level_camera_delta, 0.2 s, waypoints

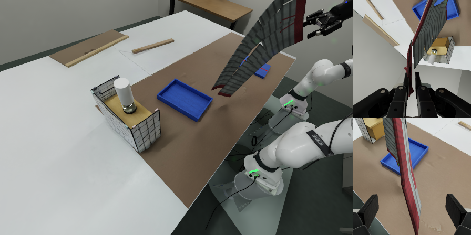R 624 237 714, -74 68 0, 0 0 100, 87. L 470 63 663, -78 62 9, 23 41 -88, 12. Camera 717, 9 81 58, 99 -11 0

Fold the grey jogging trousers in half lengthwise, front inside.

R493509501500502501500 L500500500500500500488
